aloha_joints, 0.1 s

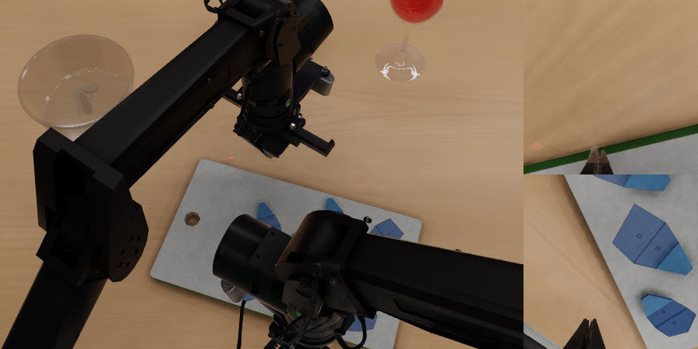R joints 62 102 73 -60 3 13, 160 -24 53, 0 0 -100, 75 -66 0, 0. L joints -35 147 143 -84 -1 0, 410 26 42, 0 -1 -100, -56 -83 1, 0. Camera 3 2 722, 48 4 -88, 2 -100 -4
[-0.607, 2.560, 2.489, -1.467, -0.014, 0.001, 0.00, 1.075, 1.786, 1.277, -1.040, 0.045, 0.225, 0.00]

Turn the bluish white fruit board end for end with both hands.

[-0.606, 2.545, 2.479, -1.473, -0.015, -0.001, 0.00, 1.076, 1.786, 1.281, -1.058, 0.044, 0.227, 0.00]
